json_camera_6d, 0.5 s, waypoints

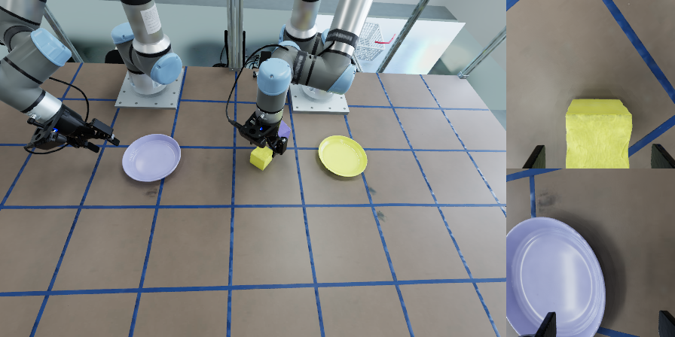R -471 -69 729, 37 46 81, -93 21 31, 87. L 34 -65 770, -6 51 86, -81 -53 26, 87. Camera 708, 6 -50 -86
{"right": {"position": [-0.471, -0.069, 0.729], "rotation": [0.028, 0.865, -0.502, -0.928, 0.209, 0.308], "gripper": 0.087}, "left": {"position": [0.034, -0.065, 0.770], "rotation": [-0.589, 0.677, -0.441, -0.806, -0.534, 0.257], "gripper": 0.087}}

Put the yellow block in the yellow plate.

{"right": {"position": [-0.471, -0.068, 0.729], "rotation": [0.028, 0.865, -0.502, -0.928, 0.209, 0.308], "gripper": 0.088}, "left": {"position": [0.031, -0.048, 0.799], "rotation": [-0.610, 0.662, -0.434, -0.790, -0.551, 0.269], "gripper": 0.084}}
